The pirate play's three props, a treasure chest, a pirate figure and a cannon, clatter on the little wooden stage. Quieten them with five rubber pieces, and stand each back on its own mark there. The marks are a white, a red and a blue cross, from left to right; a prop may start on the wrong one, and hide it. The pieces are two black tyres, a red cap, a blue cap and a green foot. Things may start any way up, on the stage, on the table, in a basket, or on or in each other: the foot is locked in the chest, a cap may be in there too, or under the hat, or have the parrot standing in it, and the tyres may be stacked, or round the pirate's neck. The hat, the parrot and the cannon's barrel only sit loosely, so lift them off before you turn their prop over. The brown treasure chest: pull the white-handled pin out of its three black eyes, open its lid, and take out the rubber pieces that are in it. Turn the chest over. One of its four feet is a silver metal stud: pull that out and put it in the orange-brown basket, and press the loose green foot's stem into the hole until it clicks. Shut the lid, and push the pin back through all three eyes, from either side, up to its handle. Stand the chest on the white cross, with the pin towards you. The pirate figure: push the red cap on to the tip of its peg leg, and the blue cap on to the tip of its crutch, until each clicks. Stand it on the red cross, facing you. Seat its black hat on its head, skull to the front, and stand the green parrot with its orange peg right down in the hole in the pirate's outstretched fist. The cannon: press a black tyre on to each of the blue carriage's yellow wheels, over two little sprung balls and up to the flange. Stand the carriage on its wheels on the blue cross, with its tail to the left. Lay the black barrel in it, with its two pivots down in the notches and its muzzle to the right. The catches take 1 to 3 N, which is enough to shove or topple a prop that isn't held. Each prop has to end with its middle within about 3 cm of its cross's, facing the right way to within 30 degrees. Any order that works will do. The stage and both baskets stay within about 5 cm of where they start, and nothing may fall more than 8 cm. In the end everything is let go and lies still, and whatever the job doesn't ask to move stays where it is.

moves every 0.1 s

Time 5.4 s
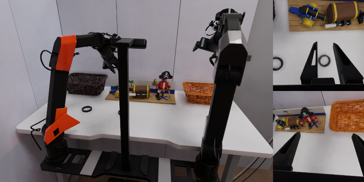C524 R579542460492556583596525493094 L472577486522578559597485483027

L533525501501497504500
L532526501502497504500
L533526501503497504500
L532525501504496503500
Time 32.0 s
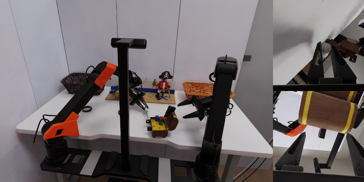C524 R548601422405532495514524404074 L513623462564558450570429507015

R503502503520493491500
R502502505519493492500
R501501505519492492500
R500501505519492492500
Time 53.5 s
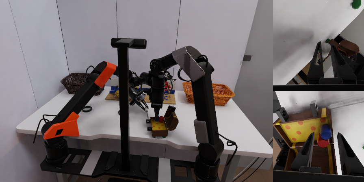C524 R523616433502600500519500598041 L513623462564558450570429507015

R501508500
R501505500500499500460
R501502500500499500460
R500500500500499500473
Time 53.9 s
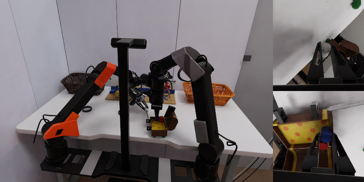C524 R523617433502600500518500598021 L513623462564558450570429507015

R501500499499500500480
R501500499499500500480
R500500500500500500480
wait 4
R500489500
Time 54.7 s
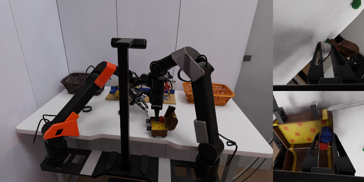C524 R524617432503600499518500598021 L513623462564558450570429507015

R500478500
R500466502
R501461503502501502490
R514455505506506505490
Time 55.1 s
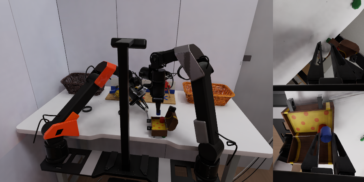C524 R525606432504600498519501598021 L513623462564558450570429507015

R527452506509510508490
R536460506510514507490
R536471505510515506490
R531481504507513503490
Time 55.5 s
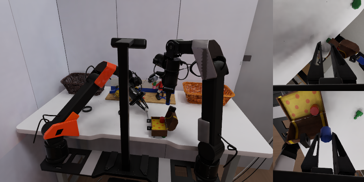C524 R537594434497600508535493593021 L513623462564558450570429507015

R533494504504515501490
R535503505503518499490
R527505503502514499490
R522511502500513499490
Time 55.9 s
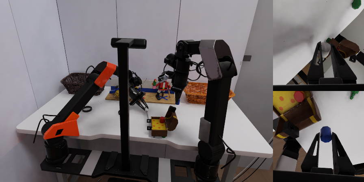C524 R548596435500599510553491585021 L513623462564558450570429507015

R523519503499515499490
R521518502498513499490
R517522500497512499490
R516528500497513499490
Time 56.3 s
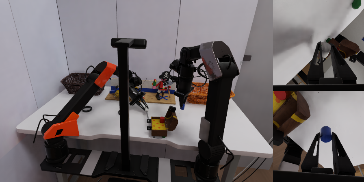C524 R555604436502600507567493574021 L513623462564558450570429507015

R516532499495512499490
R513531497495510500490
R509529497496508500490
R506521497497505500490
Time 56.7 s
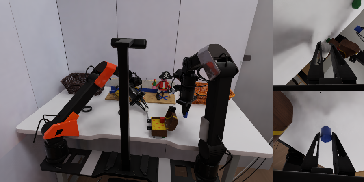C524 R560615435503600502575497566021 L513623462564558450570429507015

R503515499
R501512500
R501513500
R501513500
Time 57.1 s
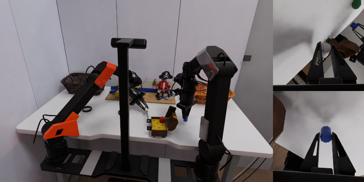C524 R560620435503600501576497565021 L513623462564558450570429507015

R500508500
R500507500
R500507501
R500508500
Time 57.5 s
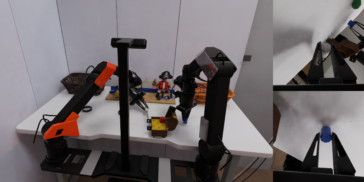C524 R560623435503600501576497565021 L513623462564558450570429507015

R500505500
R500505501
R500507501
R500506501
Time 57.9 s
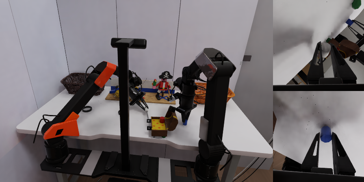C524 R560625435503600501576497565021 L513623462564558450570429507015

R500503500500501500518
R500501501501501500518
R500500501501501500515
hold
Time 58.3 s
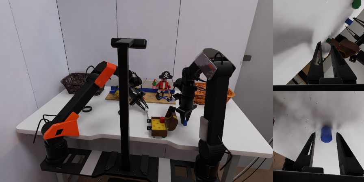C524 R560626435503600501576497564037 L513623462564558450570429507015

hold
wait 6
R500489500
R500479499
R499470500
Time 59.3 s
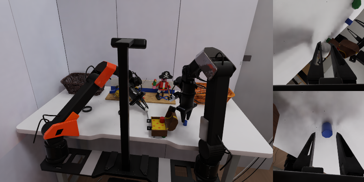C524 R560622434503600499577498564037 L513623462564558450570429507015

R499466501
R496459503502495499508
R492453503503490497508
R486459506504485496505
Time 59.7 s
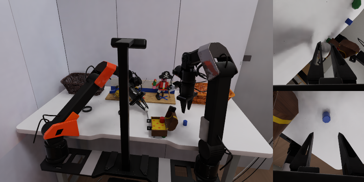C524 R559607435506600501572495570044 L513623462564558450570429507015

R483468508504482496500
R481479508503480497500
R479485508502480497500
R477490507500481496500
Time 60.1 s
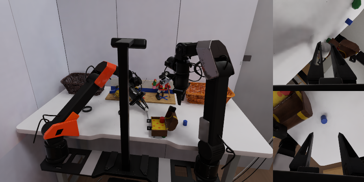C524 R552598437509599508551489585045 L513623462564558450570429507015

R475493506500481496500
R473496504499480496500
R472498502499480496500
R472501498498480496500
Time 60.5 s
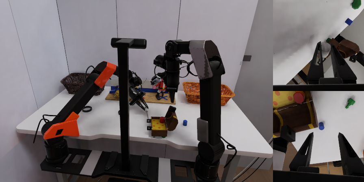C524 R541595439512599510526487596045 L513623462564558450570429507015

R472502496497481496500
R473505491496481496500
R473507489495481495500
R478510485494483495500
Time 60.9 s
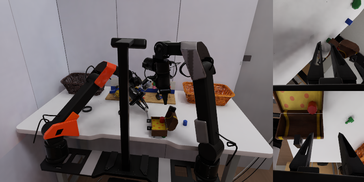C524 R531597435514599509500491600045 L513623462564558450570429507015

R483512485494486495500
R489511486495489495500
R494508491496493496500
R498509494497496498500
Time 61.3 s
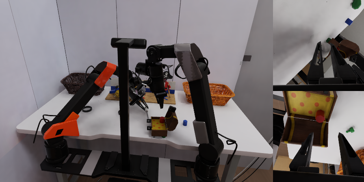C524 R527600432517598506488496599045 L513623462564558450570429507015

R500511496498498498500
R501511496
R501509496499498499500
R501508497
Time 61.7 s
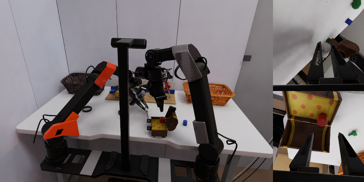C524 R527604431519598504486498599045 L513623462564558450570429507015

R501508497498498499500
R501508496498498499500
R501505497
R500503498
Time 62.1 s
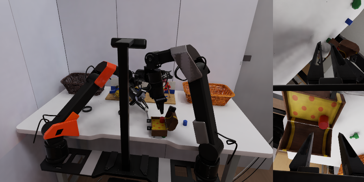C524 R527606430520598503485500599045 L513623462564558450570429507015

hold
hold
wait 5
R504508499
R506515498500499499500
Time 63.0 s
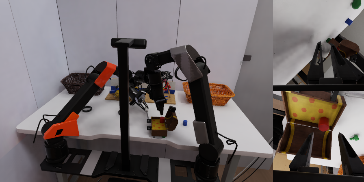C524 R527609429520598503483500599045 L513623462564558450570429507015

R508515497
R506512498
R504509500
R503508501
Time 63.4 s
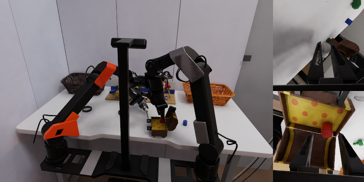C524 R528614428520598503482501598045 L513623462564558450570429507015

R503507501
R504505501
R504505501
R503506502
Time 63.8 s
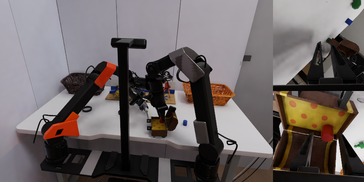C524 R529616428520598503482501598045 L513623462564558450570429507015

R503506501
R502504501
R502501501501500500460
R501500502501500500460
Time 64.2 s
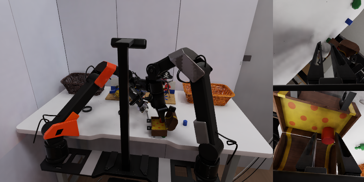C524 R529618428520598503482501598027 L513623462564558450570429507015

R501499502501500500469
R501499501501500500478
R501499501500501500478
R501499501500501500478
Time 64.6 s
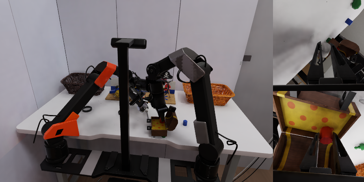C524 R529618429520598503482500598023 L513623462564558450570429507015

hold
hold
hold
hold
R500490500
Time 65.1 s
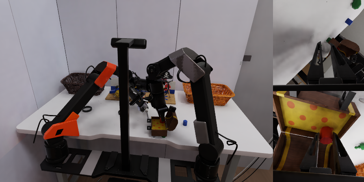C524 R530617428520598503482501598023 L513623462564558450570429507015

R500479499
R498470502
R497466503502500502490
R496465514505504508490
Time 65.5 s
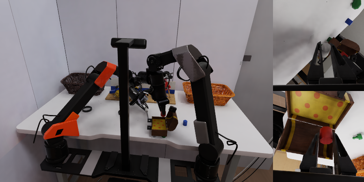C524 R530607429519598503483500599023 L513623462564558450570429507015

R496466523508508512490
R503471530510512513490
R509477530510513512490
R518482528509515509490
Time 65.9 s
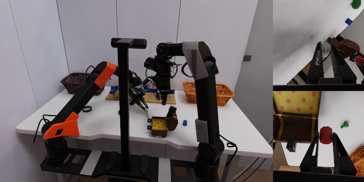C524 R532597440507599513500487599023 L513623462564558450570429507015

R523484527508516507490
R517490517505511505490
R520493514503511503490
R526495514502513501490
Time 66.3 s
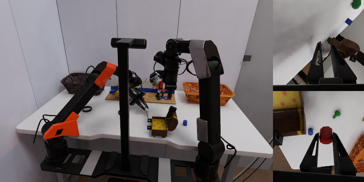C524 R541594447505598518517482597023 L513623462564558450570429507015

R527496514502513500490
R529499511501512499490
R533501509499513498490
R534502508498513497490
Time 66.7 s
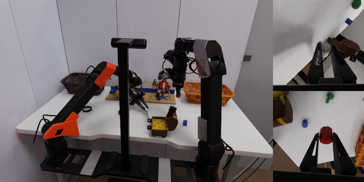C524 R553593451509598517534481592023 L513623462564558450570429507015

R534507507495511497490
R534511507494510497490
R535515507493510496490
R532520507491507497490
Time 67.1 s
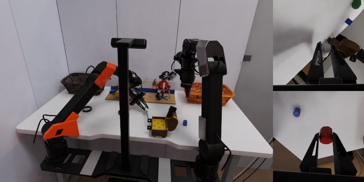C524 R567596452515598509545485588023 L513623462564558450570429507015

R530524507490505498490
R528526508490505498490
R522531509492504498490
R518535510493502499490
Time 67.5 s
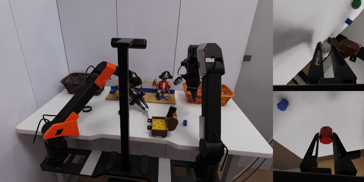C524 R577605456517598498550492586023 L513623462564558450570429507015

R514535507493500500490
R510531504495500500490
R505528503497500500490
R502518501
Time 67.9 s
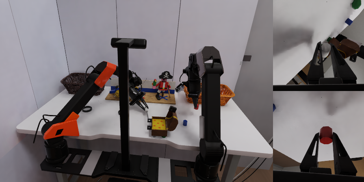C524 R580616457517598494550497586023 L513623462564558450570429507015

R501514500
R500513500
R500514499
R500514499
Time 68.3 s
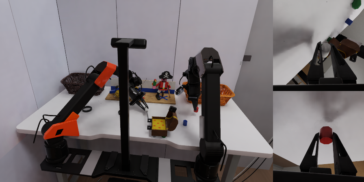C524 R581620458517598494550497586023 L513623462564558450570429507015

R500510499
R500509500
R500509500
R500510500
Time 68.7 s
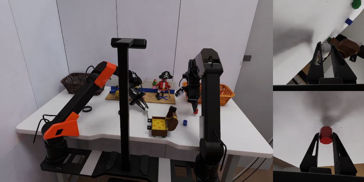C524 R581623458517598494550497586023 L513623462564558450570429507015

R500508499
R500508499
R500509500
R500508500
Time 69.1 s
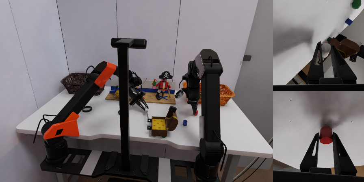C524 R581625458517598494550497586023 L513623462564558450570429507015

R500505500499500500518
R500503499499500500518
R500502500499500500515
hold
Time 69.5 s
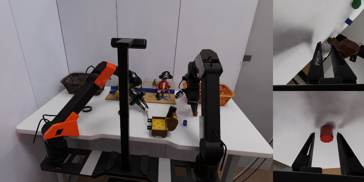C524 R581625457517598493550497586040 L513623462564558450570429507015

R500502500
hold
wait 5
R498489501
R496478502
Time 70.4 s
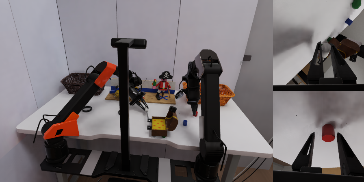C524 R581624457517598491550499586040 L513623462564558450570429507015

R494471503501501501500
R494469502501502502500
R492478494500507506495
R491487487500512509495
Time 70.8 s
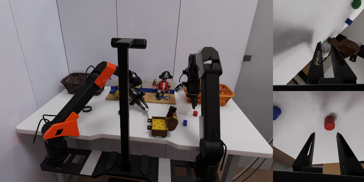C524 R578616456511599489556502583037 L513623462564558450570429507015

R492494482498515510500
R494495480497517510500
R494496481496517510500
R494496481496517509500
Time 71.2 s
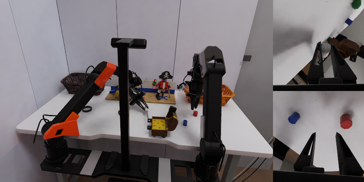C524 R575615449494599484573515567036 L513623462564558450570429507015

R493497482496517509500
R493497482495517509500
R494497483495517508500
R493498484494517507500
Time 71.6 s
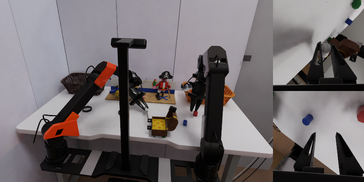C524 R572614443478596481584528546036 L513623462564558450570429507015

R493498484494517507500
R493498484493516507500
R493497485493517507500
R492497485492517507500
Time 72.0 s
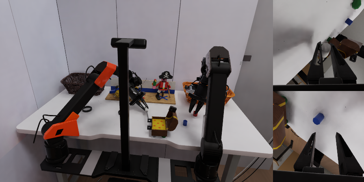C524 R569614438464591479589540522036 L513623462564558450570429507015

R492497486492516507500
R492498486491516507500
R492498486491516506500
R493497486490516506500
